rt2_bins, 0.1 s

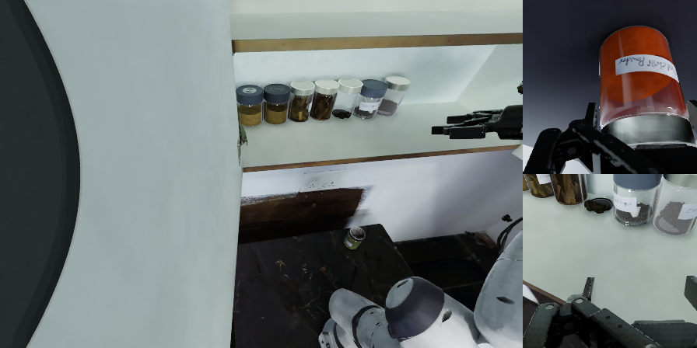R 380 -478 784, 73 47 -50, 54 -84 0, 87. L 81 977 161, 7 64 -77, -99 12 1, 88. Camera -86 32 1091, 69 -3 -72, -4 -100 0

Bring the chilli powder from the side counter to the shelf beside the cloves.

0 128 128 128 128 128 128 0 128 128 129 128 128 128 0
